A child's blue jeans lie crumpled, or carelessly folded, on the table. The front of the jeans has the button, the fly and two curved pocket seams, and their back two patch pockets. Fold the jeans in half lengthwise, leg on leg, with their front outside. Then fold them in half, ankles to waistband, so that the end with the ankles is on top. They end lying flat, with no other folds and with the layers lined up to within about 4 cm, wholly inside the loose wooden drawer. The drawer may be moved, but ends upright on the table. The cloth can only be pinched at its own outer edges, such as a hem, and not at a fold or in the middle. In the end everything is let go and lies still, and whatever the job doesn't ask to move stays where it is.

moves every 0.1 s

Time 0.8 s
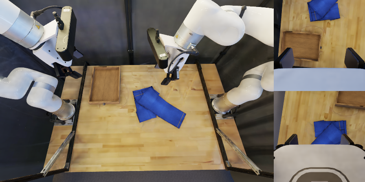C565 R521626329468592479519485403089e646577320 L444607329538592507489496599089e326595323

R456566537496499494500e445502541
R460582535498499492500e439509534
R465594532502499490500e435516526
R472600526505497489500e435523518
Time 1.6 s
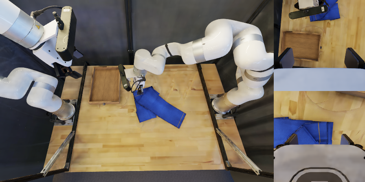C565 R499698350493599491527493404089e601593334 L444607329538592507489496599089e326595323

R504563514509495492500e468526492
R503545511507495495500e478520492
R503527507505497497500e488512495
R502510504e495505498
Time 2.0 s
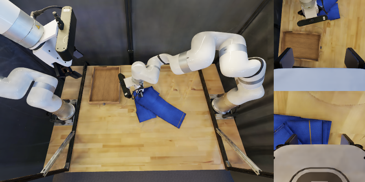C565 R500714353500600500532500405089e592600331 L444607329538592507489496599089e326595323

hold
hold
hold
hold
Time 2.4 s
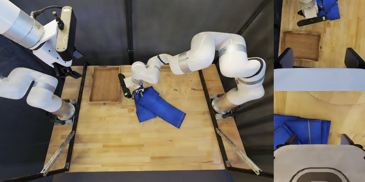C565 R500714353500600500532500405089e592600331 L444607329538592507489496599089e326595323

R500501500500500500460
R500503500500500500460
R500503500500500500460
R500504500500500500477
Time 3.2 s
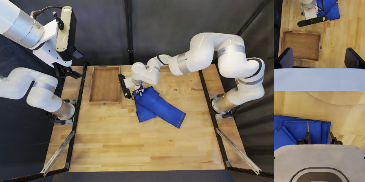C565 R500716353500600500532500405038e591601331 L444607329538592507489496599089e326595323

R501504500
R500503500
R501504500
R501505500
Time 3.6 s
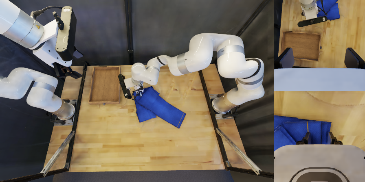C565 R500717354500600500532501405038e591601331 L444607329538592507489496599089e326595323

R501504499
R501504499
R500504500
R500500500
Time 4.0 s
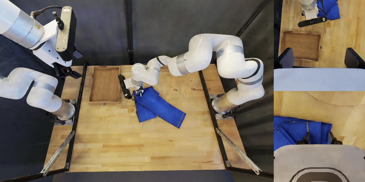C565 R500718353500600500532500405038e590602331 L444607329538592507489496599089e326595323

R500500500
hold
hold
R500500500500500500488
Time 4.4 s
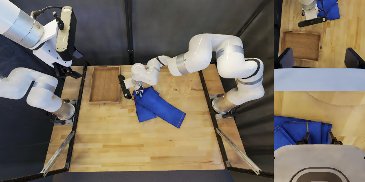C565 R500718353500600500532500405037e590602331 L444607329538592507489496599089e326595323

R500499500500500500488
R500499501500500500465
R501500501500500500471
R501500501500500500483
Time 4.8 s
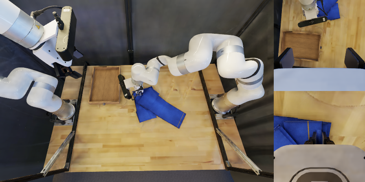C565 R500717353500600500532500405012e590602331 L444607329538592507489496599089e326595323

R501500501500500500489
R500500501500500500489
R500500500500500500489
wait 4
R502485502
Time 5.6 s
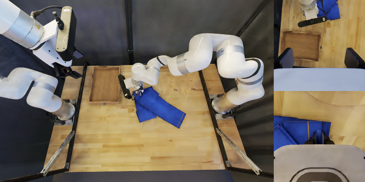C565 R500717353500600500533500405012e591601331 L444607329538592507489496599089e326595323

R504470503501498499490
R504462508501494500490
R506463511501491500490
R511465517502488499490
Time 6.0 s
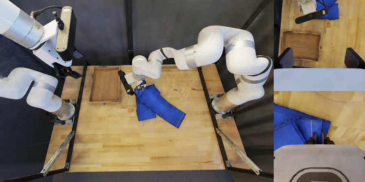C565 R504703357502600502544501410012e597595332 L444607329538592507489496599089e326595323

R513466519503485499490
R515467521503484498490
R515467521503483498490
R515467522503484498490
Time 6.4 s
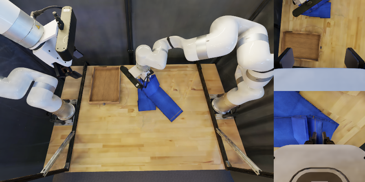C565 R510690366505600508566503425012e604589333 L444607329538592507489496599089e326595323

R516467522502484498490
R516468522502483497490
R516468522502483497490
R514468521502483497490
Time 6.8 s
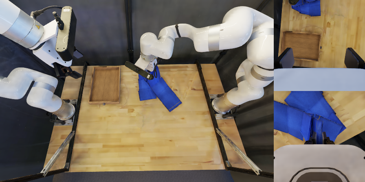C565 R518677375508599512584500445012e611585334 L444607329538592507489496599089e326595323

R515468522502484497490
R514471521502484497490
R515473522502483496490
R515476522502483496490
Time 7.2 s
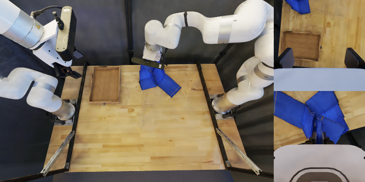C565 R525666384510598517595495470012e616583335 L444607329538592507489496599089e326595323

R515478522502484496490
R516480522502484496490
R516481522501484495490
R517482522501484495490
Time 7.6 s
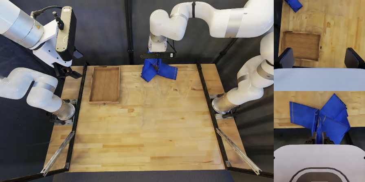C565 R532658393513597522599488496012e620581336 L444607329538592507489496599089e326595323

R516482523502484495490
R517481522501484494490
R516482522501484494490
R516481523501485495490
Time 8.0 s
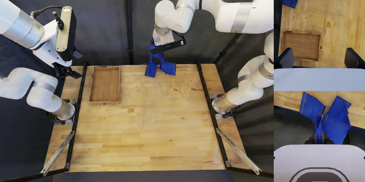C565 R539651403515595528595478522012e623580336 L444607329538592507489496599089e326595323

R517481522500485494490
R517481522501484493490
R516482522501484493490
R516482522500485493490
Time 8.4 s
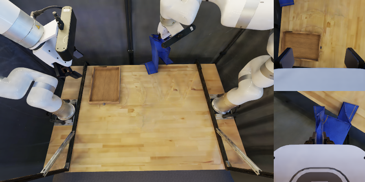C565 R546643412519593532583468545012e626580337 L444607329538592507489496599089e326595323

R517482523500485494490
R517481523501485493490
R517481522501485492490
R516482521500485493490
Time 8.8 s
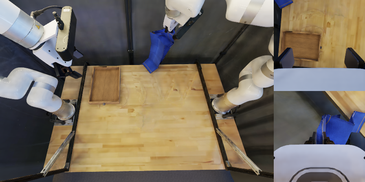C565 R553636421521590537565459564012e627579337 L444607329538592507489496599089e326595323

R517482522500485493490
R518481523500485492490
R517482522499486491490
R517482522499486491490
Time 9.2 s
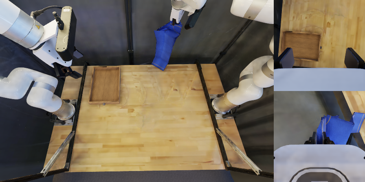C565 R560629430523588542541452578012e629579338 L444607329538592507489496599089e326595323

R516482523500485492490
R517482522500486492490
R518482522499486491490
R517482522499486490490
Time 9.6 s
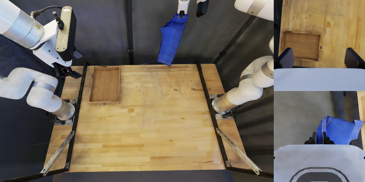C565 R567621439525585546514450585012e629579339 L444607329538592507489496599089e326595323

R517482523499486490490
R516483522499486490490
R517482522500487491490
R510490513500493495490
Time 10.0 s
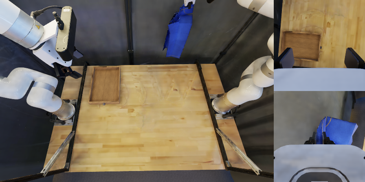C565 R574615448528582550489450586012e629579340 L444607329538592507489496599089e326595323

R504497504
hold
hold
hold
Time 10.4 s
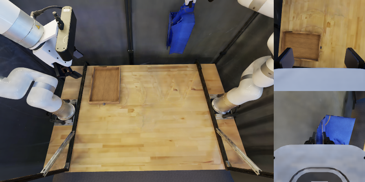C565 R574614449528582551489450586012e629580341 L444607329538592507489496599089e326595323

hold
hold
hold
hold
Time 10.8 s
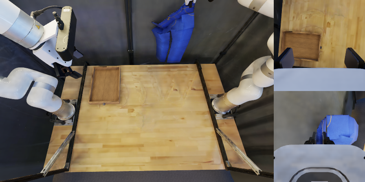C565 R574614449528582551489450586012e629579340 L444607329538592507489496599089e326595323

R497502496e500500499
R490509487500500502490e502499496
R481519474499501503490e506497492
R476528461499501504490e509496489
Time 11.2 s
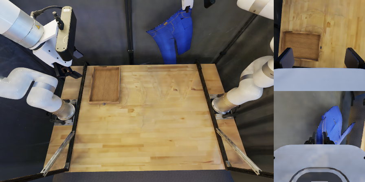C565 R571618443527582550492450586012e630579339 L444607329538592507489496599089e326595323

R469535447499500504490e513495486
R470541435498500504490e516495485
R473546428498499505490e519495486
R480549422498499504490e523496488
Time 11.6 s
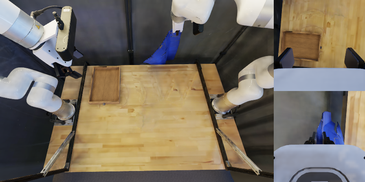C565 R558634418520585549498450587012e636577333 L444607329538592507489496599089e326595323

R489550419498500503490e524497491
R498550421498500503490e525498495
R507548426499499503490e525499498
R513545432499499502490e523500500
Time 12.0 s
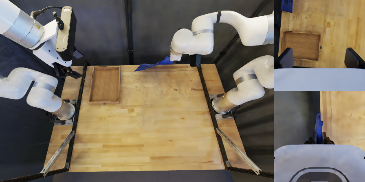C565 R556657382515587547503452588012e647576330 L444607329538592507489496599089e326595323

R516540441499499501490e519501502
R517532453500499501490e516501503
R515524466e512501503
R510514480e507501502
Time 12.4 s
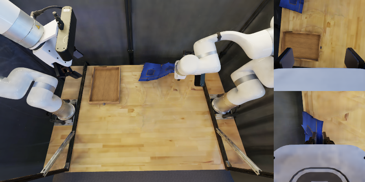C565 R561669364514587547503452588012e653576331 L444607329538592507489496599089e326595323

R504505493e503500501
hold
hold
hold
